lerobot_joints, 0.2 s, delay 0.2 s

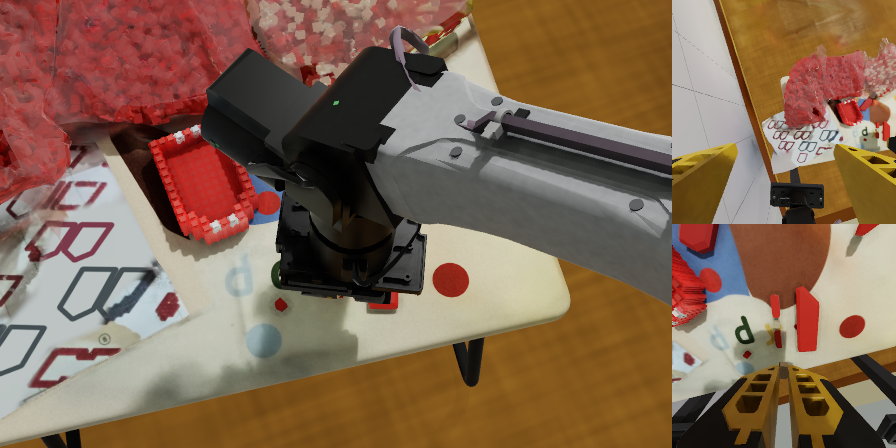R joints 52 114 84 -59 1 59, 228 -14 53, 1 1 -100, -11 -99 -1, 6. L joints 13 76 97 -83 5 11, 273 359 315, 48 2 -87, 2 -100 -1, 94. Camera -2 4 703, 39 -1 -92, -1 -100 1
{"right_j1.pos": 52.3, "right_j2.pos": 114.0, "right_j3.pos": 83.9, "right_j4.pos": -59.1, "right_j5.pos": 0.7, "right_j6.pos": 58.9, "right_grip.pos": 7, "left_j1.pos": 13.1, "left_j2.pos": 76.0, "left_j3.pos": 97.0, "left_j4.pos": -82.8, "left_j5.pos": 5.4, "left_j6.pos": 10.9, "left_grip.pos": 100}

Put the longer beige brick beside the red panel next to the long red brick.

{"right_j1.pos": 53.1, "right_j2.pos": 116.4, "right_j3.pos": 82.0, "right_j4.pos": -56.2, "right_j5.pos": 0.3, "right_j6.pos": 55.5, "right_grip.pos": 4, "left_j1.pos": 13.1, "left_j2.pos": 76.0, "left_j3.pos": 97.0, "left_j4.pos": -82.8, "left_j5.pos": 5.4, "left_j6.pos": 10.9, "left_grip.pos": 100}
